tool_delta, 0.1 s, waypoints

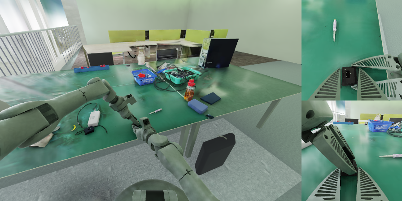R -87 592 606, -40 42 81, 90 0 45, 47. L -93 574 626, 45 87 22, 44 1 -90, 47. Base. Camera 608, 0 54 84, 100 -1 0

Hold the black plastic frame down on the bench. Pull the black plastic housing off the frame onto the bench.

R500500500500499501493 L497499502499501500476 B500500500
